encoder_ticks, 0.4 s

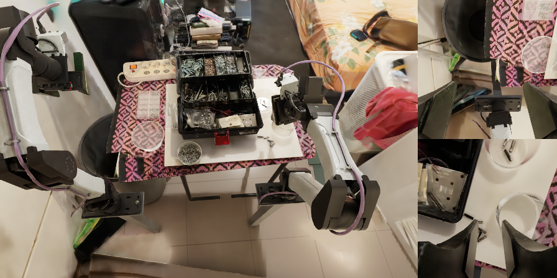R joints -5 54 41 -36 -16 -16, 252 -297 109, 65 22 -73, 29 -96 -3, 31. L joints 11 85 110 -88 5 10, 269 352 287, 46 -1 -89, -1 -100 1, 87. Camera -199 -20 836, 46 -3 -89, -7 -100 -1
1988,2667,2513,1640,1865,1871,31,2171,3013,3296,1047,2110,2160,87

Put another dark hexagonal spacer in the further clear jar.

2027,2522,2348,1674,1886,1885,33,2171,3013,3296,1047,2110,2160,87
